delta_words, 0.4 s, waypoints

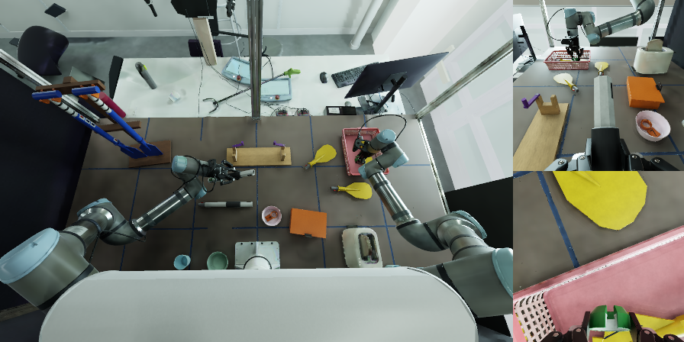R 659 1213 485, 0 100 0, 37 0 93, 50. L -111 1019 315, 82 57 0, 0 0 -100, 37. Camera 1276, -1 95 32, 100 1 0

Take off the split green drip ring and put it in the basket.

R down 4 away 1 tipaway 0 close 40 L right 0 tipaway 0 close 37
